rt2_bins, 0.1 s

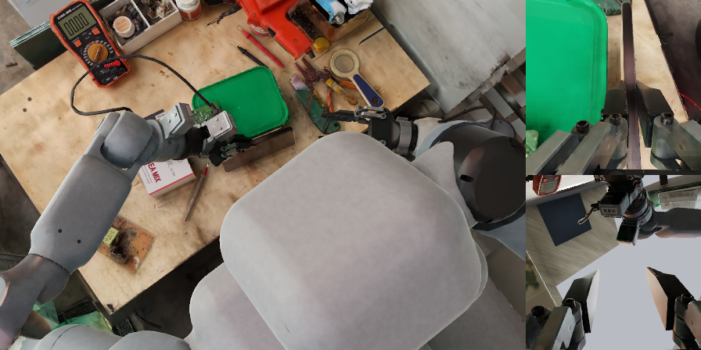R 191 -190 238, 68 73 9, -73 65 22, 41. L 273 -85 80, -35 -64 -69, -94 25 24, 9. Camera 52 57 1368, 12 -9 -99, -61 -79 0

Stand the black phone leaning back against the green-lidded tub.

0 128 128 128 128 128 128 149 128 128 126 128 128 128 255
